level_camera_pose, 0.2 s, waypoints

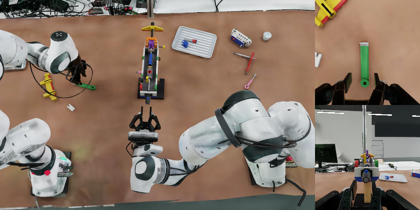R -47 990 448, 4 -2 100, 100 0 -4, 35. L -414 1142 700, -1 100 0, 28 0 96, 51. Camera 1221, 0 90 43, 100 0 0
R488748362504498600600500496035 L397786425499600500528500596051

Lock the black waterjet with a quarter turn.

R489747367505499600600500495036 L397786425499600500528500596052
